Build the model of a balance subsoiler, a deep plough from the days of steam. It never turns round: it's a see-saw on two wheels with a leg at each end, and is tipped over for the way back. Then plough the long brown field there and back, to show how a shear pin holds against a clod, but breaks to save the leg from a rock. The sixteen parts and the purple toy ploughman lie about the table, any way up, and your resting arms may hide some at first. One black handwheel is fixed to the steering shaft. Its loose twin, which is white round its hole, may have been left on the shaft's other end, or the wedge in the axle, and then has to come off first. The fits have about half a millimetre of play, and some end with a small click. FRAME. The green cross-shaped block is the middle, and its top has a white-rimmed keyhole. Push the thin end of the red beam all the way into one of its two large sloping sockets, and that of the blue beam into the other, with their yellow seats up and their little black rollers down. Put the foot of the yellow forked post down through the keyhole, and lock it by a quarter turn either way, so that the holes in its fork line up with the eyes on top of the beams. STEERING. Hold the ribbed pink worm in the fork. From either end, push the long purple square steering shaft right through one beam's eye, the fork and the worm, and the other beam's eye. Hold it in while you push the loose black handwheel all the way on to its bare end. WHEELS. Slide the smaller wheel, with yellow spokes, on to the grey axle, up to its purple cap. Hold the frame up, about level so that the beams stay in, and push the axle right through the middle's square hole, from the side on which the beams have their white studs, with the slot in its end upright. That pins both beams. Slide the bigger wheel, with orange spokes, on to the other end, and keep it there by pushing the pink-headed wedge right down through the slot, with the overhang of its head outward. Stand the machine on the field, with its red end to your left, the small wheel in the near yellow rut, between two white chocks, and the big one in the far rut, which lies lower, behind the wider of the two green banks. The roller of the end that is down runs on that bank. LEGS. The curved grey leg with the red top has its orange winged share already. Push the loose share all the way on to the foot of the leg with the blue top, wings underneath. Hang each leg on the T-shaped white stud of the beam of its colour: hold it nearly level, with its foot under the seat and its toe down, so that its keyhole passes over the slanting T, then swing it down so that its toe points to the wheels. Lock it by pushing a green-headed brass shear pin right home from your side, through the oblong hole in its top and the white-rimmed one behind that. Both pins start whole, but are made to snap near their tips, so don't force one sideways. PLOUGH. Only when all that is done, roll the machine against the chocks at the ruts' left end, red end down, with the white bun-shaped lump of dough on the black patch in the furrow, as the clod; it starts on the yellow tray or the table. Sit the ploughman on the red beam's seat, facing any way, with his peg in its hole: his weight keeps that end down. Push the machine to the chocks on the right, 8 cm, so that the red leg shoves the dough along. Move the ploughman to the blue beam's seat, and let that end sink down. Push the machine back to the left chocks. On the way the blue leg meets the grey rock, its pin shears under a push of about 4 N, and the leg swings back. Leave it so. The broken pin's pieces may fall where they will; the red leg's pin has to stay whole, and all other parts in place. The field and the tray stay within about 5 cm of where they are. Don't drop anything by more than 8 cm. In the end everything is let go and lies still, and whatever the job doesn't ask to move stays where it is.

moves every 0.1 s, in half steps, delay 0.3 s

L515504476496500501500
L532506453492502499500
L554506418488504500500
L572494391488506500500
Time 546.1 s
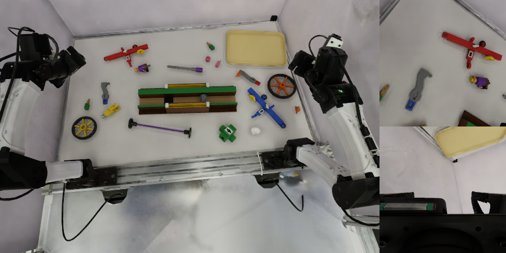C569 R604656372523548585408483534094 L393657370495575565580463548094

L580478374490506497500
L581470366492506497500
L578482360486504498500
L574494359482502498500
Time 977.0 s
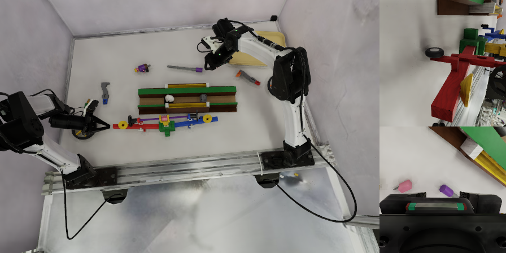C569 R524704403463591518425482437055 L415704328587550506550413502000

R488516532533462508500
R458504532528472512500
R456486536524482513500
R462484529520488511500
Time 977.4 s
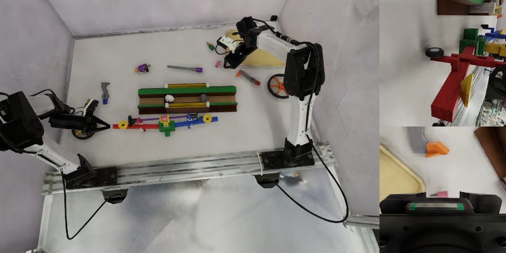C569 R543710408464591519442494419055 L415704328587550506550413502000

R466482521516490512500
R468478520514492512500
R470478518512492511500
R472480516512492511500
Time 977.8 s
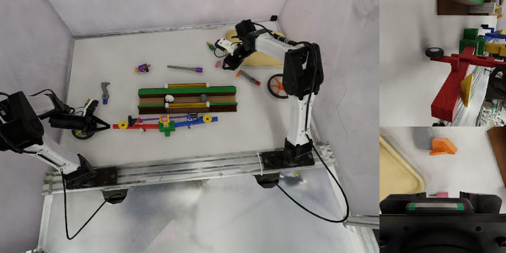C569 R541711411462590522445497417055 L415704328587550506550413502000

R476480513509492509500
R480482513509494507500
R489486510507496505500
R495490509
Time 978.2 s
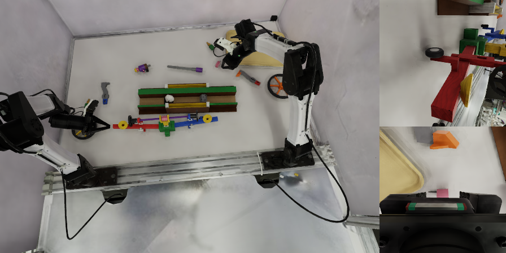C569 R539710412459588524447498415055 L415704328587550506550413502000

R499492506
R501494504
R502494502
R502494502
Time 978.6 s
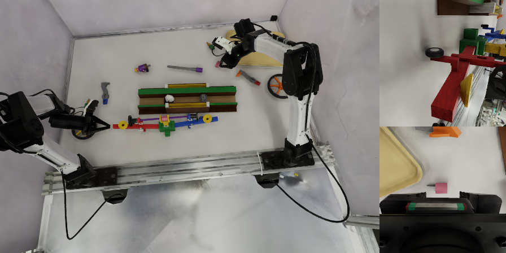C569 R537710413457587525449499414055 L415704328587550506550413502000

R502496502
R502496502
R502496500
R502498500
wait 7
R490506499498502500500
R478514501
R474522503
R474536503
R480550505496504497500
R485556508496506497500
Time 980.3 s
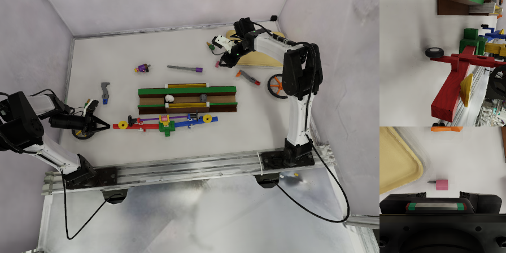C569 R536708414456586526449500414055 L415704328587550506550413502000

R485550512498506498500
R483544512
R485534512
R487532512
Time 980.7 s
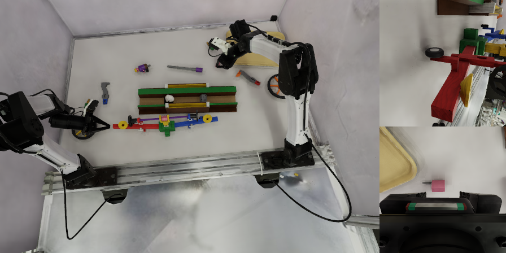C569 R533712414456587525449499414055 L415704328587550506550413502000

R487532510
R489528510
R493528507
R497526506
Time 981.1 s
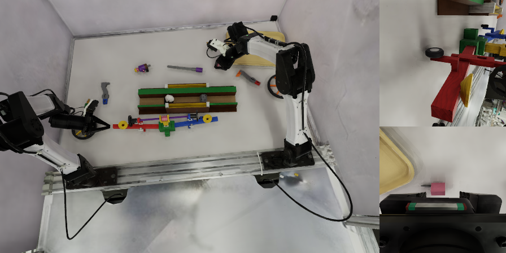C569 R532715415456586525449499414055 L415704328587550506550413502000

R503526508
R509526509500500498500
R509526509500500498492
R509526507500500498492
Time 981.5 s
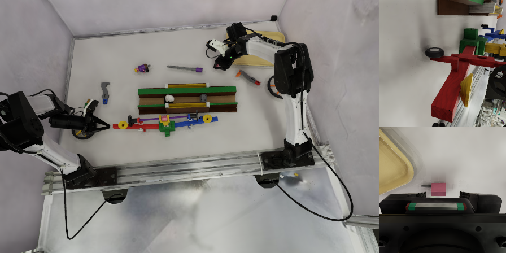C569 R531716415456586525449499414055 L415704328587550506550413502000

R509524507500502498484
R509522507500502498484
R509522507500500498484
R509522507500502498484
R507522507500500498484
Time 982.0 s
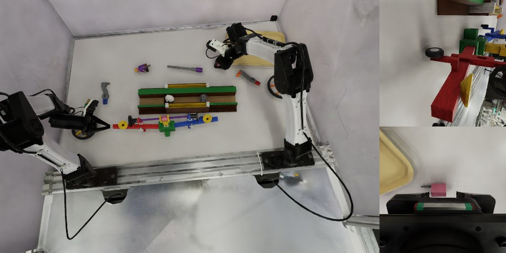C569 R531716415456586525449499414036 L415704328587550506550413502000

R504516503500500500484
R504516501498500498485
R506514497498500498492
R507514495496500499492
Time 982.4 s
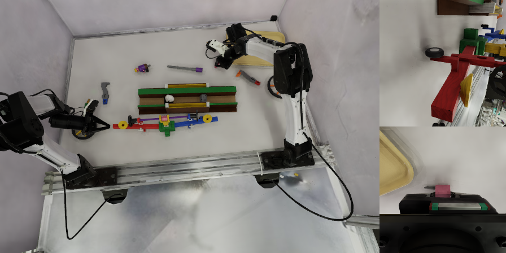C569 R531717416456586526449500414025 L415704328587550506550413502000

R507514493496500499492
R507514493
R507514493
R505514493
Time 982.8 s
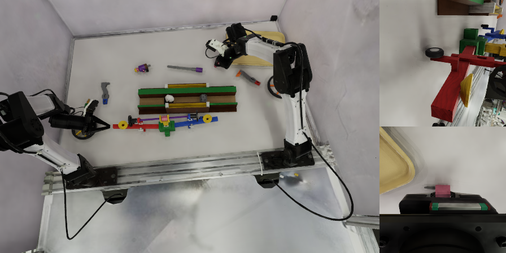C569 R531717417455585526449500414024 L415704328587550506550413502000

R505514493
R505512493
R505512493
R505512493
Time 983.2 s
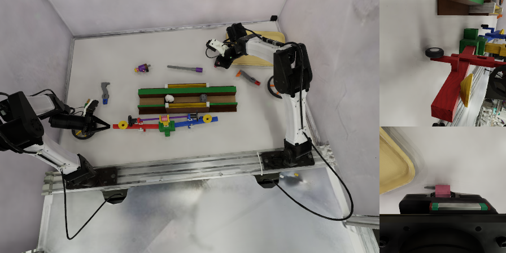C569 R531717417455585526449499414024 L415704328587550506550413502000

R499480492
R495448491498502500490
R495420474496504499490
R493392463494506499490
R493372434490512497490
R488352409488518498490
R477336392492520499490
R475340376492524497490
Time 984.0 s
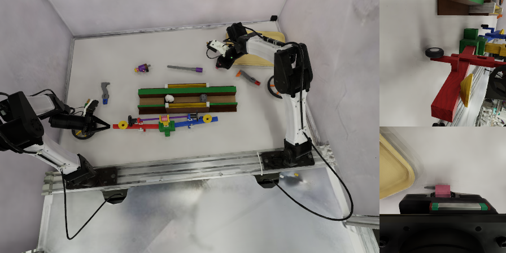C569 R533717414459589522448497415024 L415704328587550506550413502000

R484362365487526496490
R496384363485530494490
R504396362485534492490
R506400362487536492490
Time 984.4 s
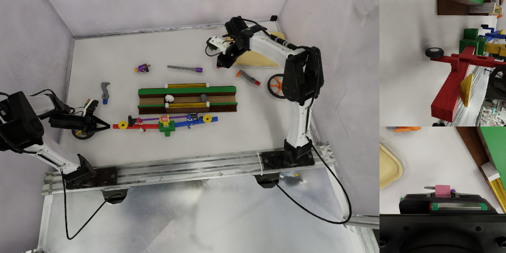C569 R531699401464591521442495419024 L415704328587550506550413502000

R506398362491536491490
R505400358493538491490
R511412355495542491490
R515422355496544488490
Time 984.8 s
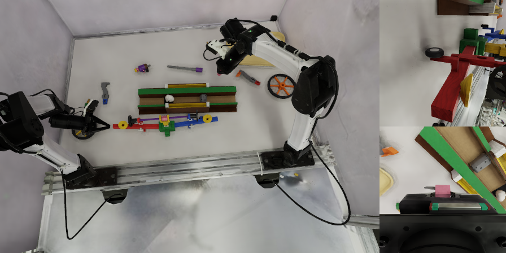C569 R530687383471594518433494426024 L415704328587550506550413502000

R519444352500550488490
R519458354504554487490
R514488363511558492490
R506508378518560500490
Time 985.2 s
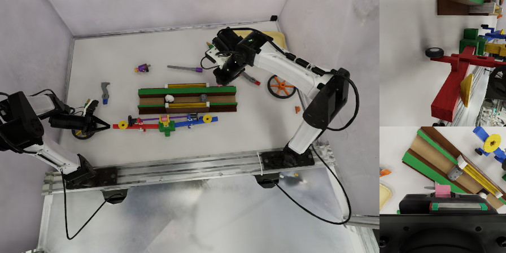C569 R528677363479596519423496436024 L415704328587550506550413502000

R505542398525560503490
R497564416529560506490
R489576435534556514490
R481578446537552521490
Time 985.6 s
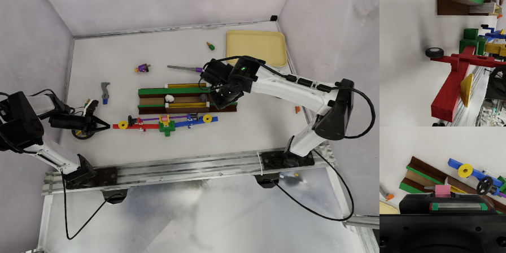C569 R528681338494597525412507453024 L415704328587550506550413502000

R478584457538548527490
R476588459538544531490
R470580472533538536490
R464568485527532539490
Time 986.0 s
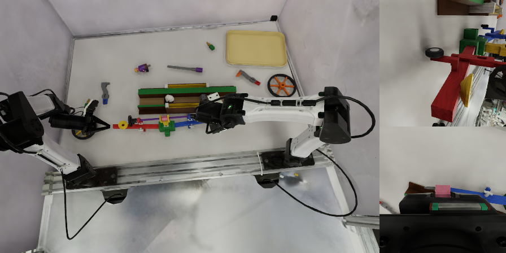C569 R528696327501593536406513468024 L415704328587550506550413502000

R464546499521524536490
R469532506516518528490
R476508505513510522490
R482492502510506517490
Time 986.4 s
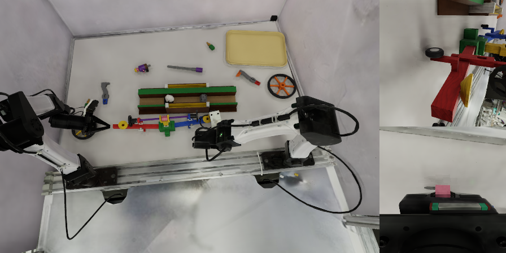C569 R527713321500589546402509482024 L415704328587550506550413502000

R490486499508504513490
R494486497505504509490
R497486496505504507490
R499486496505502505490
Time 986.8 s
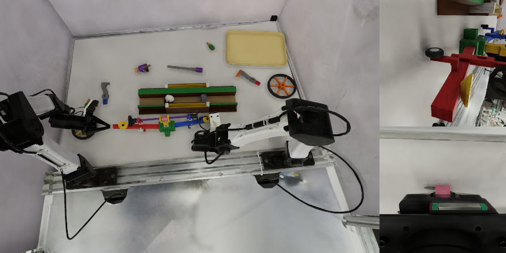C569 R524717322496586550401503487024 L415704328587550506550413502000

R502486498505502505490
R500486500
R500486500
R498486502
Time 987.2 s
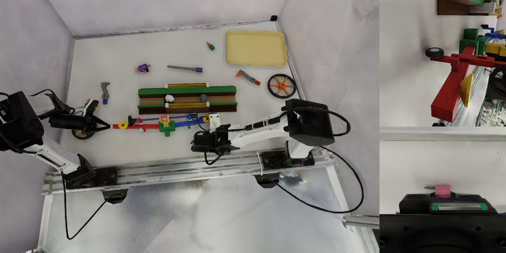C569 R523717322495586551401501488024 L415704328587550506550413502000

R500488502
R500494502
hold
R504502499
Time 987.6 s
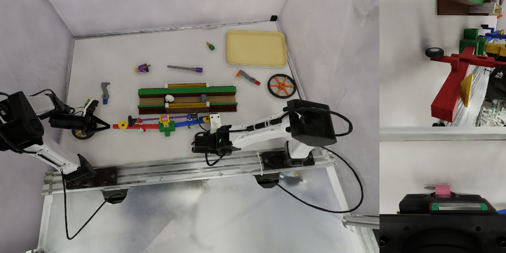C569 R523716322493585552401499489024 L415704328587550506550413502000

R504502499
hold
hold
R500506500498498498490
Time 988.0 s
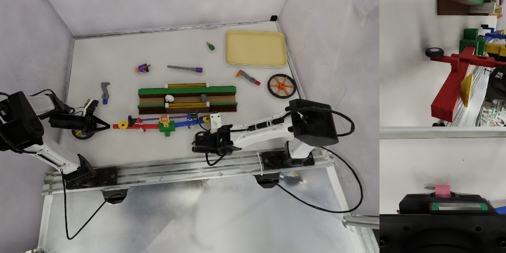C569 R523715322493585552401498489024 L415704328587550506550413502000

R500510502
R500514502
R500518502
R496518501
R494518501500500500490
R494516501
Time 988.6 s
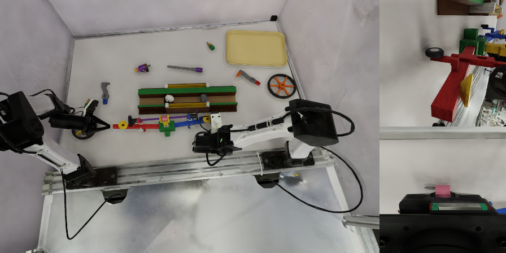C569 R524716322494585552401499489024 L415704328587550506550413502000

R494516501
R496514501
R496514501
R496514501
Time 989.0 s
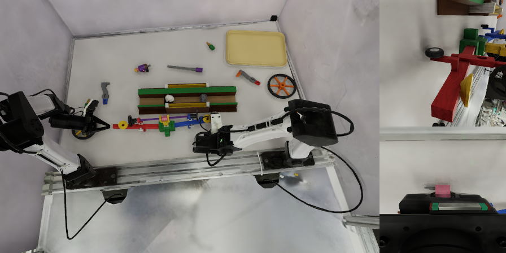C569 R524716322493585552401499489024 L415704328587550506550413502000

R496512501
R498508500
R500508498
R500500500500500500490
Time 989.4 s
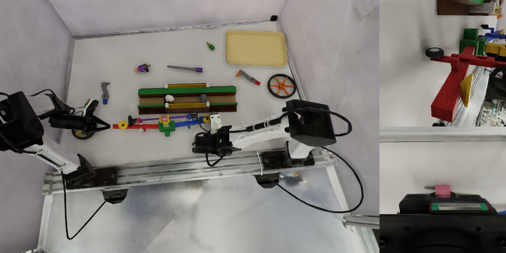C569 R523717322493585553401499489024 L415704328587550506550413502000

hold
hold
hold
R500500500500500500523
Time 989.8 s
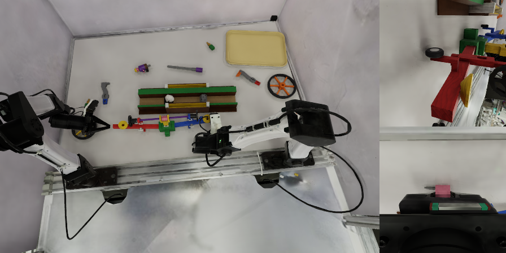C569 R523717322493584553401499489024 L415704328587550506550413502000

R500500500500500500523
R500500500500500500519
hold
hold
hold
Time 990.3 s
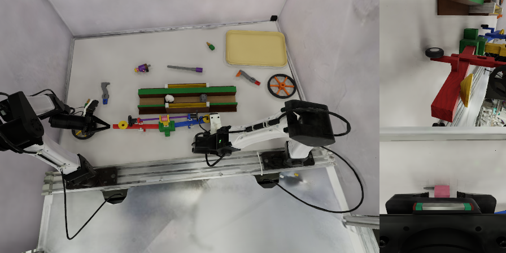C569 R523717322493584553401499489046 L415704328587550506550413502000

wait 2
R494474487496500503500
R488450473493500507500
R525430474489498493500
R558414478483498482500
R611414499471494468492
R654426518462492455492
R675442541451486452489
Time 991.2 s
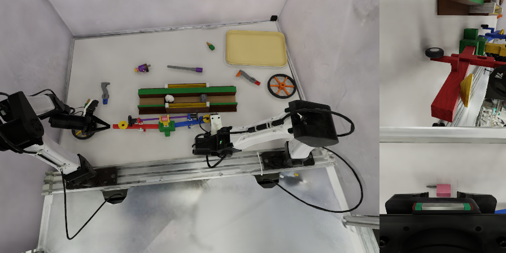C569 R524713320494585552401501488046 L415704328587550506550413502000

R687458552445480453494
R667472569445470467490
R638478584445464481494
R618488601451458494495
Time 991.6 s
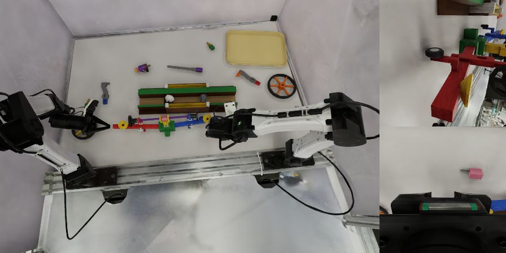C569 R543701326506591540401512488036 L415704328587550506550413502000

R608496613454452504500
R591496625464448515500
R579496639471448522500
R570500644481450527500
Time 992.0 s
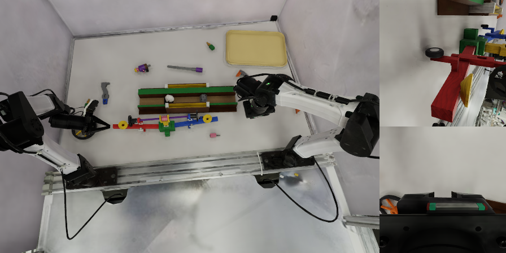C569 R568698342516597518403519483028 L415704328587550506550413502000

R564502649490452530500
R552520618494458527500
R544538589495466521500
R519544548498474516500
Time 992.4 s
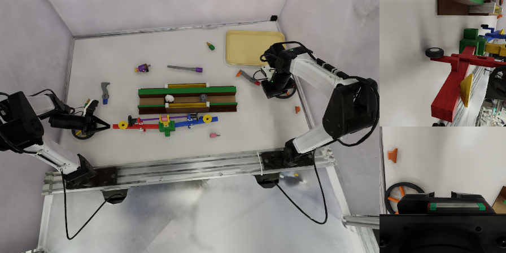C569 R586699362510599503405510470027 L415704328587550506550413502000

R498540529502480514500
R487518524506486513500
R488508516506492511500
R489506510503496510500
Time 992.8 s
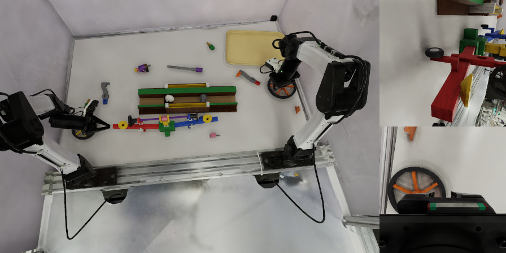C569 R595706373504600497409503459027 L415704328587550506550413502000

R491504505501498510500
R490504503501498510500
R490504503499498508500
R492504503499498508500
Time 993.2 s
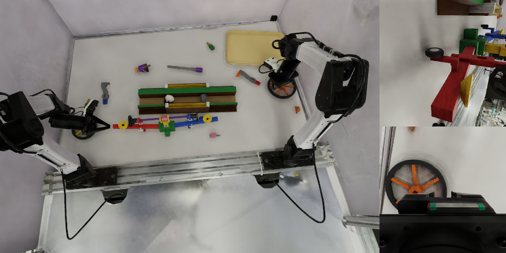C569 R595707375503600500411503455027 L415704328587550506550413502000

R494502501
R496500503
R498498502
R501498504
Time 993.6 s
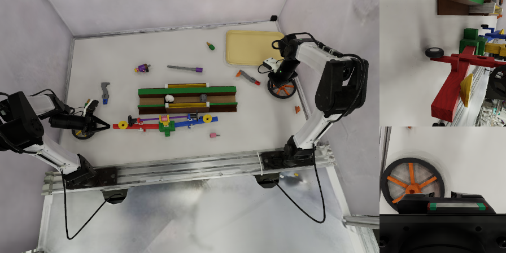C569 R594708375500600499411500454027 L415704328587550506550413502000

R503498504
R503498504
R502498502
hold
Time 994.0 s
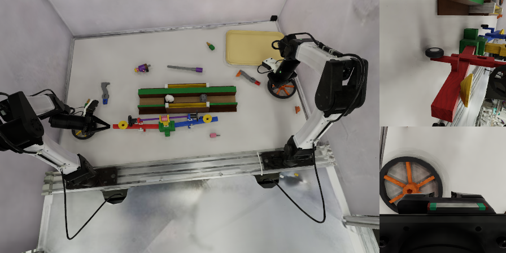C569 R593708375499600499411499454027 L415704328587550506550413502000

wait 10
R498508502502500498500
R498518502
R498528502
R502538498
R501546492
R503546490
R503534492
R503532492
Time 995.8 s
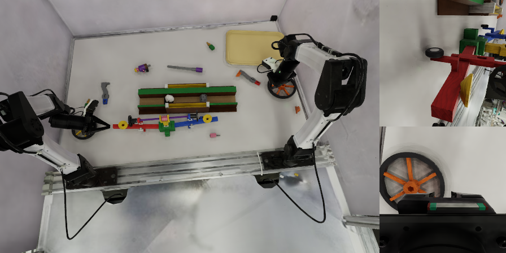C569 R593711377499600501411499454027 L415704328587550506550413502000

R501530490
R500532488
R502532486
R502532488
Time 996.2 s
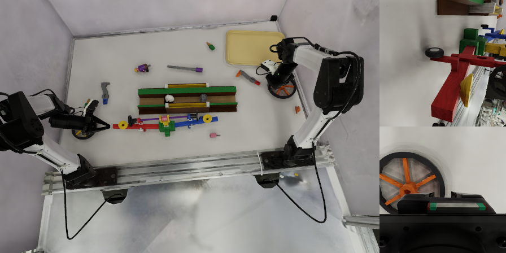C569 R593714377498600502411499454027 L415704328587550506550413502000

R502526488
R502524488
R502520486
R504518485
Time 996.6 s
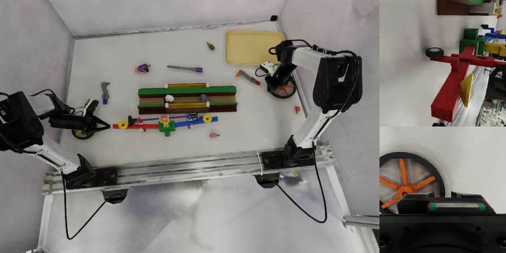C569 R593717377499600502411499454027 L415704328587550506550413502000

R504518483
R504516483494502499473
R504516481494502499473
R502516482494502499485
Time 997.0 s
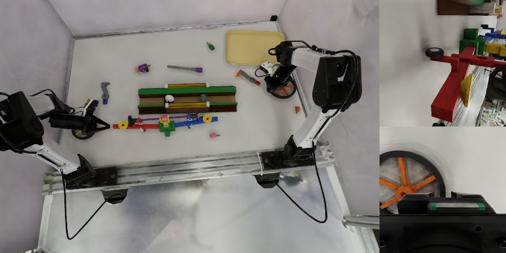C569 R593718378498600502411500454027 L415704328587550506550413502000

R502514484494500499492
R502514484494500499492
R502514484494500499492
R502514484
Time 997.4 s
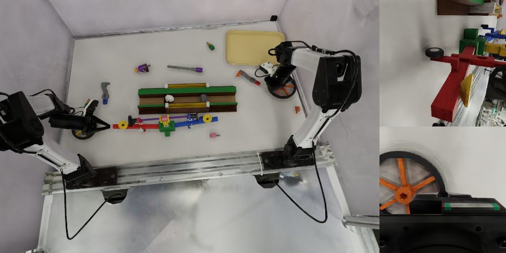C569 R593718378498600502411500454009 L415704328587550506550413502000

R502514484
R504514483
R502514484
R502514484
R502514484
R504514483
R504514483
R496478499500498500492 L500480502504500497500
R487442512506496501492 L501458504506502497500
R478414501508488503492 L512428513523506505508
R471390492511482505492 L522402525540510511508
R431362485530458512492 L552374525567522517517
R397348482547436518492 L582356521581532517512
R368348475560416524492 L601348515592538512520
R356358461562404526492 L605346516602540507513
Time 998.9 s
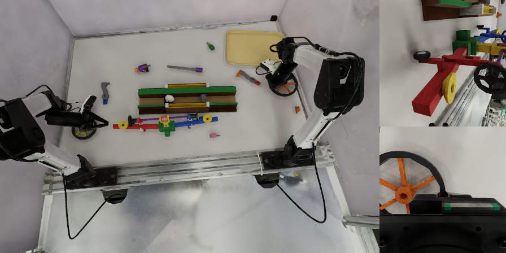C569 R592711377498600504413500451008 L416696330584553509554416490007

R355372457564398524492 L602346525605540498520
R354374461568396523492 L603346529608542494512
R350372464574396524492 L604344535613546487511
R348366464580396524492 L606340536621550484500
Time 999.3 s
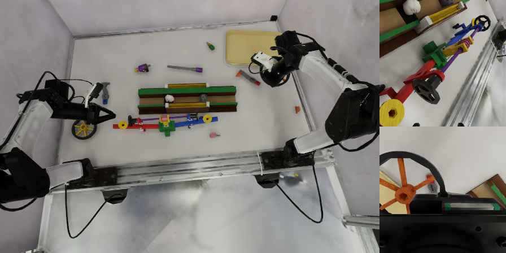C569 R573687373481594530441513421008 L433672329582555515552441438033

R346362464586396525492 L608340538624552477500
R344360462590396526492 L612338539625554471500
R340352467596398527492 L614334535630556464500
R336342467601400531492 L613332533632558458500
